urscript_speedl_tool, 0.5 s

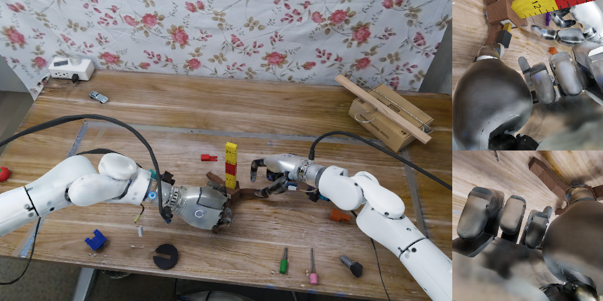R 81 828 499, -70 71 -10, 14 -1 -99, 30, tips 30 -139 245, 30 -178 244, 29 -143 144, 51 -138 138, 63 -148 117. L -17 797 416, 36 69 62, 91 -13 -39, 31, tips -44 149 230, -42 189 229, -14 157 133, 6 159 130, 23 168 117. Camera 891, 0 80 60, 100 0 0

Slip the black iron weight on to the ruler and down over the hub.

speedl(in_tool([-0.007, 0.138, -0.028, -0.07, 0.01, -0.03]), a=5) # right
rq_move(119) # right
set_thumb([-0.006, 0.015, 0.005]) # right
set_index([-0.004, -0.017, 0.005]) # right
set_middle([0.000, 0.000, 0.000]) # right
set_ring([0.000, 0.000, 0.000]) # right
set_little([0.000, 0.000, 0.000]) # right
speedl(in_tool([0.053, -0.037, -0.038, 0.03, -0.13, -0.37]), a=5) # left
rq_move(164) # left
set_thumb([0.000, 0.000, 0.000]) # left
set_index([0.000, 0.000, 0.000]) # left
set_middle([0.000, 0.000, 0.000]) # left
set_ring([0.000, 0.000, 0.000]) # left
set_little([0.000, 0.000, 0.000]) # left
